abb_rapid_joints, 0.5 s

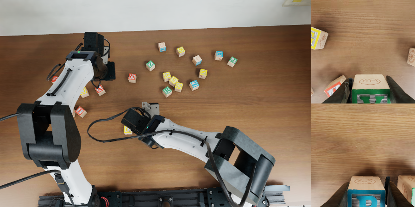R joints 54 112 67 -33 16 51, 261 31 25, 33 0 -94, 2 -100 1, 29. L joints -6 118 91 -43 -2 -5, 472 207 91, 35 0 -94, 2 -100 0, 29. Camera 69 24 793, 36 -1 -93, -4 -100 -1
T_ROB_R: MoveAbsJ [53.9,112.0,66.9,-33.5,16.4,51.4], vmax, fine, tool0;
T_ROB_R: g_MoveTo 29.1;
T_ROB_L: MoveAbsJ [-5.7,117.6,90.7,-42.7,-2.3,-5.3], vmax, fine, tool0;
T_ROB_L: g_MoveTo 29.2;

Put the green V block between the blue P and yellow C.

T_ROB_R: g_MoveTo 17.9;
T_ROB_L: MoveAbsJ [-10.1,110.1,83.1,-44.3,-4.3,-9.9], vmax, fine, tool0;
T_ROB_L: g_MoveTo 17.9;
